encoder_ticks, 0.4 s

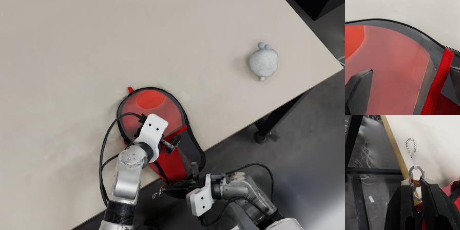R joints 23 -12 4 -17 -21 -24 52, 202 -42 40, 52 80 -30, 80 -33 50, 7. L joints -45 1 -36 28 -14 37 -28, 336 -127 35, 33 -76 -56, -91 -42 4, 69. Camera 110 3 844, 29 -18 -94, -54 -84 0
2307,1913,2094,1853,1804,1777,2638,7,1532,2059,1634,2368,1892,2473,1727,69

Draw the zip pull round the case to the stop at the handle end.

2333,1831,2056,1982,2013,1633,2678,0,1538,2058,1627,2373,1893,2503,1725,68
